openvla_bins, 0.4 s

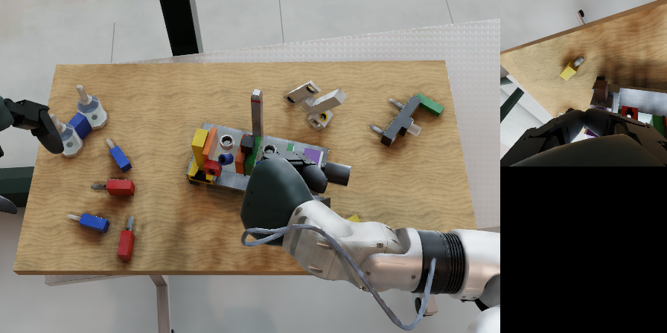R 66 42 669, 47 5 88, -86 -20 47, 0, tips -23 77 119, -20 82 117, -53 37 50. L -240 9 629, 60 64 49, 38 -76 53, 75, tips 26 36 121, 26 121 118, 49 35 46. Camera 803, -3 -46 -89

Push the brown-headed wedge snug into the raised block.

123 143 138 138 147 41 0 128 128 128 128 128 128 128 128 128 128 128 128 128 128 128 217 128 128 128 128 128 128 128 128 128
